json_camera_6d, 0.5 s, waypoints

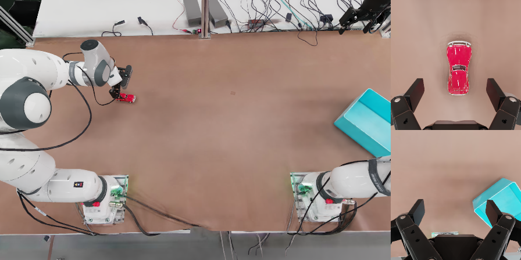R 625 -388 788, 7 39 92, 100 -3 -6, 87. L -403 -216 1101, 3 34 94, -17 93 -33, 88. Camera 1030, -3 -34 -94
{"right": {"position": [0.625, -0.388, 0.788], "rotation": [-0.008, -0.921, 0.389, 0.997, -0.035, -0.062], "gripper": 0.087}, "left": {"position": [-0.403, -0.216, 1.101], "rotation": [0.985, 0.149, -0.083, -0.169, 0.928, -0.333], "gripper": 0.088}}

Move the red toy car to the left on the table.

{"right": {"position": [0.625, -0.388, 0.788], "rotation": [-0.008, -0.921, 0.389, 0.997, -0.035, -0.062], "gripper": 0.087}, "left": {"position": [-0.411, -0.192, 1.159], "rotation": [0.982, 0.168, -0.088, -0.188, 0.922, -0.338], "gripper": 0.088}}
